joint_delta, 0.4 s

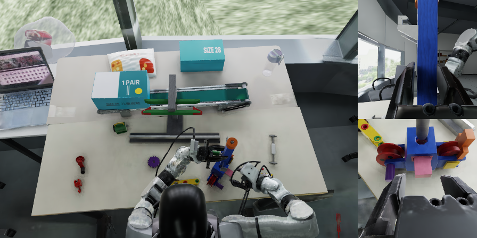R joints -26 -109 69 -17 70 -26 28, 207 -204 69, 44 60 -66, 79 -61 -3, 46. L joints -53 3 -36 28 -52 -13 -57, 248 -145 230, -15 -84 51, -98 17 0, 24. Camera -30 8 1063, 45 0 -90, -3 -100 -2

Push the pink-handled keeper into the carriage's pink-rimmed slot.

R486542489500478542470501 L508492498535507477478476
